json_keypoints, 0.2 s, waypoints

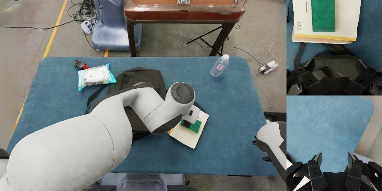R 261 -510 174, 0 0 -100, -93 -36 0, 55. L 421 -156 135, 7 -4 -100, -88 46 -9, 85. Camera 215 -40 855, 40 2 -91, 0 -100 -2
{"right": {"points": [260.9, -510.7, 294.4, 295.6, -496.9, 174.4, 225.9, -523.9, 174.4]}, "left": {"points": [411.5, -151.2, 254.5, 374.3, -132.0, 130.5, 466.8, -180.8, 139.5]}}

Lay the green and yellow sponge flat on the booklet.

{"right": {"points": [260.6, -510.6, 294.2, 295.3, -496.8, 174.2, 225.6, -523.9, 174.2]}, "left": {"points": [403.4, -101.3, 281.7, 365.0, -80.8, 158.2, 456.4, -131.8, 165.9]}}
